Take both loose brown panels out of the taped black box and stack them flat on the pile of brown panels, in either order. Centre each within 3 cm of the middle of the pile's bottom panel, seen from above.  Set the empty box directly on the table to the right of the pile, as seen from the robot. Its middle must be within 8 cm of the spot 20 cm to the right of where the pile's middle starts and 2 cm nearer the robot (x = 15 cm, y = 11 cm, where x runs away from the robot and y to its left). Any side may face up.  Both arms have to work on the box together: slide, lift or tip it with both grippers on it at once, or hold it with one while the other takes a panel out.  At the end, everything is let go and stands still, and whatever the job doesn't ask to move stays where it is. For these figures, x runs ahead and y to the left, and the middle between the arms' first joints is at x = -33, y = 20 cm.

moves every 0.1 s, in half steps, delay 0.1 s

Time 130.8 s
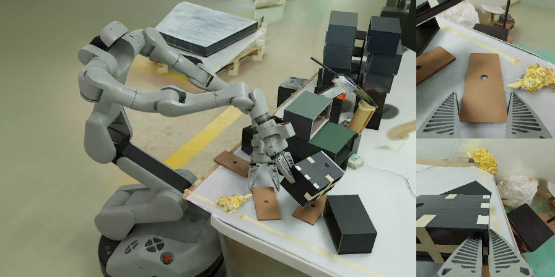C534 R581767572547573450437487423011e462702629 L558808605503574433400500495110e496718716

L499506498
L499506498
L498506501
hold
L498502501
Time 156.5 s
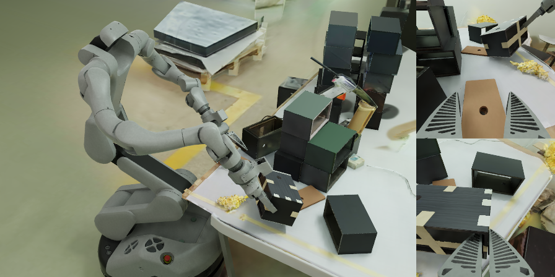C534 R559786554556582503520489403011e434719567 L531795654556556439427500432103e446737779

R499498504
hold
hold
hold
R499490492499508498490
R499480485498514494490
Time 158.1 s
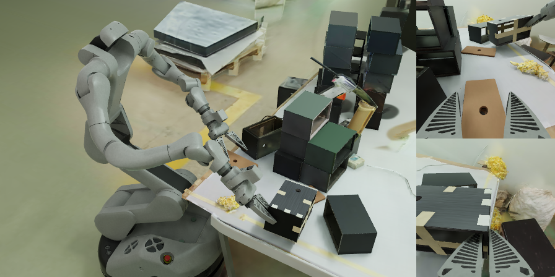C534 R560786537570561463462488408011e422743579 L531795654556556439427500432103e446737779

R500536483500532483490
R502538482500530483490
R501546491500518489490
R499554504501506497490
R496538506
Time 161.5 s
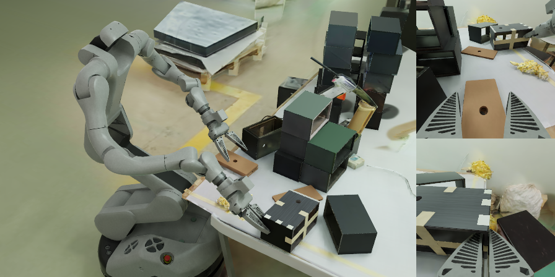C534 R556799539572553454450493414011e413754591 L531795654556556439427500432103e446737779

R486500514500492500490
R486498514500492500490
R489498517500492500490
R491498516500492500490
R492498518500492500490
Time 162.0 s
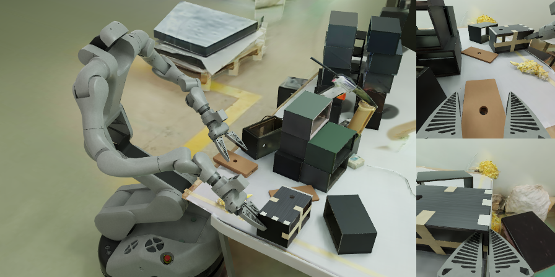C534 R553799544575553460457493410011e407755588 L531795654556556439427500432103e446737779

R492498518500492500490
R494498519500492500490
R497498520499492498490
R497498522499492498490
R499498522500492500490
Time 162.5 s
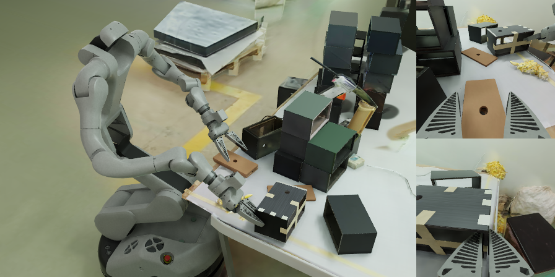C534 R551799549578553466464493407011e404756586 L531795654556556439427500432103e446737779

R500498517
R498498513500496500490
R499498509
R501498508499498498490
R502498512499496498490
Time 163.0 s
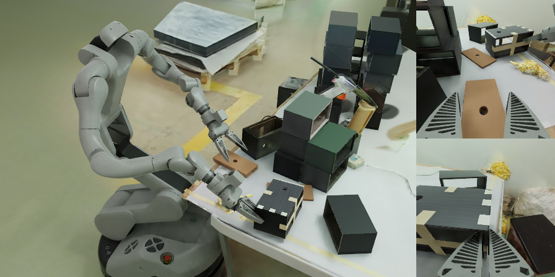C534 R551799552579553468467493406011e402756586 L531795654556556439427500432103e446737779

R503498514
R501496510500496500490
R500496506
hold
hold
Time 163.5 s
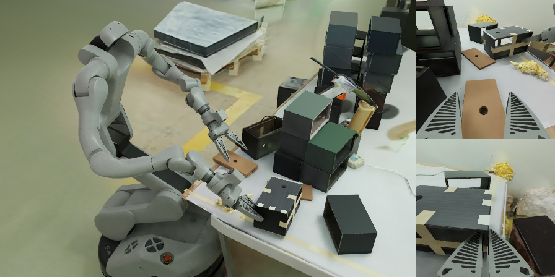C534 R551799555579553471470493405011e401755585 L531795654556556439427500432103e447739777

hold
R499488490 L514500485501494502500
R496478478 L525500470501488504500
R495466468499498498490 L540496452500482506500
R492458467501496497490 L547492443500478506500
R491462469 L544488444501480504500
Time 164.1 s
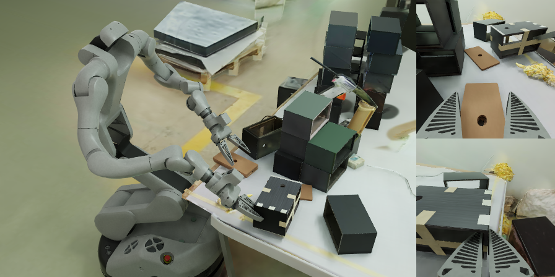C534 R550794551580553473472494404011e400753581 L538797647561560448436499424103e451746765

R489466468502496499490 L545488441500480506506
R485468471504492499490 L546492439501478508506
R486466467502494499490 L542490438500480506500
R481472471502494499490 L541490436500480506506e515524376
R478472474504492499490 L545494437503478508505e512514368
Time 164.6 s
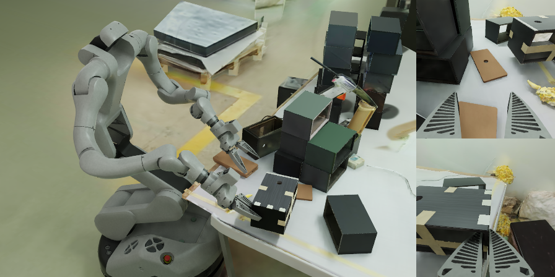C534 R546787545582554479477497403011e396749574 L549797635567564462451499413110e458755739

R478476474504494499490 L537496438501482508500
R479480478502496499490 L543498442500482506500
R481482481502496499490 L553502447502480506500e516480390
R485486486 L542498457501484504500e504484409
R492492490 L534504452499488504506
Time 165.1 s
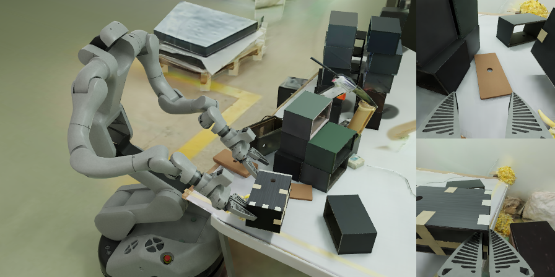C534 R541783540583554484482499402011e392745569 L561798623568569476467499406112e462753713

R499496496 L545512459499486504506
R501494497 L539504471499488503500
R501494497 L532502478501490502500e517470452
R503494497 L534508483501490504500e517468453
R503496497 L527506473499492504500
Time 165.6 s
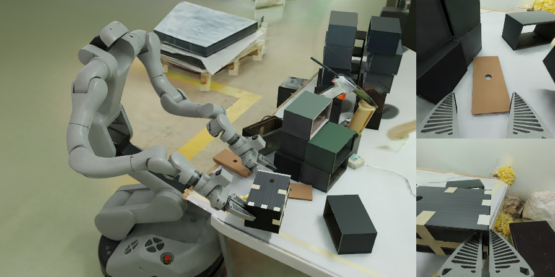C534 R541783540582554484482499402011e391745569 L570802617568572484477500403117e467747701

R501496497 L524500479500494500500
R501496497 L515496488
R501496497 L514500491500496500500
L514502491
L514498491500496500500
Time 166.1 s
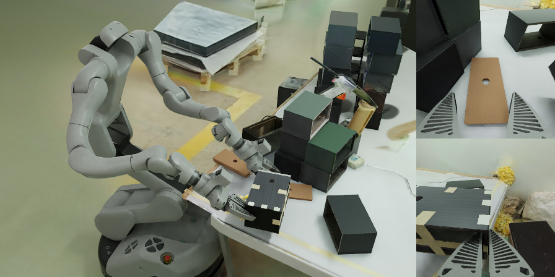C534 R541783540583554484482499402011e391745569 L574803614568572487481500402117e471741695

L513498493
L512500492498498501500
L513500493498496501500
L513500493
L509498495
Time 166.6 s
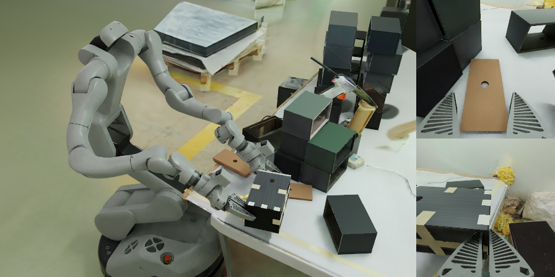C534 R541783540583554484482499402011e391745569 L576804613567573488483499401117e474737693

L505496496e512486498
L503496497e510490499
L506498504
L501500504
hold
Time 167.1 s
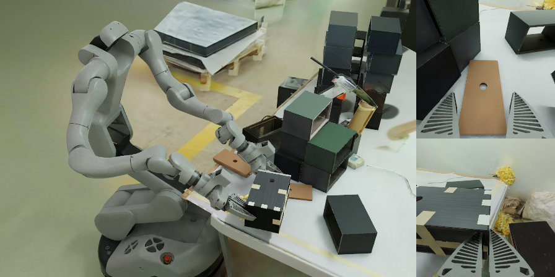C534 R541782540583554484482499402011e391745569 L577803612568573488483499401117e475735692

hold
hold
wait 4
L502510499
L504522499
L504522499
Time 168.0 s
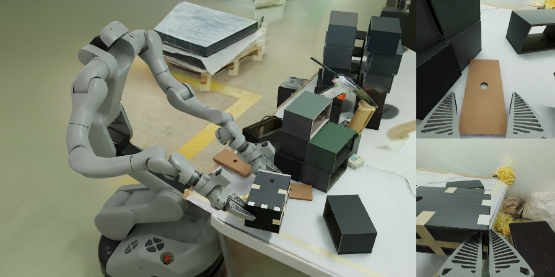C534 R541782540583554484482499402011e391745569 L577806612568573488484499401117e475735692

L504516499
L504512499
L504510499e510488499
L502504499502500499460e510488499
L506500504503500501460
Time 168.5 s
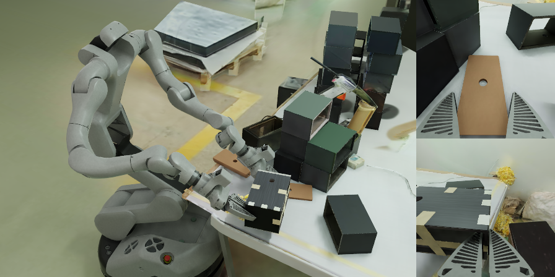C534 R541782540583554484482499402011e391745569 L577809612568573489484500401099e476734692

L502498499501500502460
L499498498500500500460
L499498498500500500460
L499498498500500500460
L497488499
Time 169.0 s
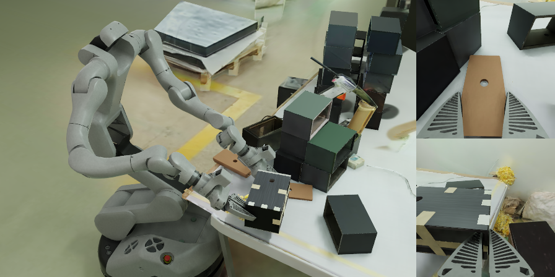C534 R541782540583554484482499402011e391745569 L578809612568573489484500401095e477733692

L496478499
L487468500
L480462503
L480464503
L482470502
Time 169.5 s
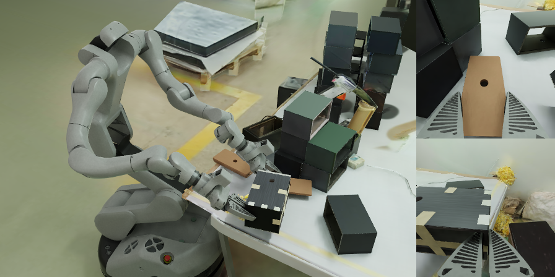C534 R541782540583554484482499402011e391745569 L575800613568572489484500401095e475736693

L487486500
L492498496
L495504498
L497504497
L497504497
L497502497
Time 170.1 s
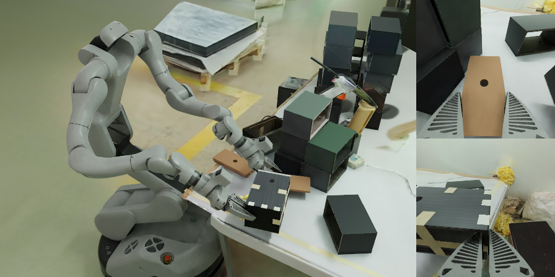C534 R541782540583554484482499402011e391745569 L574799613568573489484500401095e473739694

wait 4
L484498508498504501490
L467496514498508501490
L449500529502512499490
L436500534502514499490
L448502527503510501490e448546521
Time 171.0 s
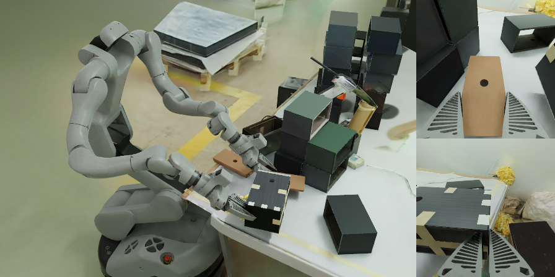C534 R541782540583554484482499402011e391745569 L565796616567572482476499403095e467746699

L449502529503510501490e444542516
L434498524500514500490
L445500524500512500490
L448504532501512502490
L444500539500514500490e448532532
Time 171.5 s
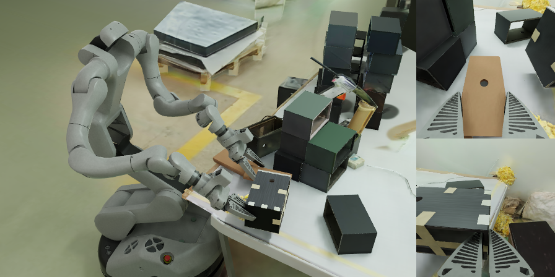C534 R541782540583554484482499402011e390745569 L552795622564573476466499406095e455756707

L454502538502510499490e451526524
R489500510 L453504540503510501490
R476500523 L452500549500514500490
R475508526501502502490 L461502546502512499490
R462514537501504502490 L469506549502510499490
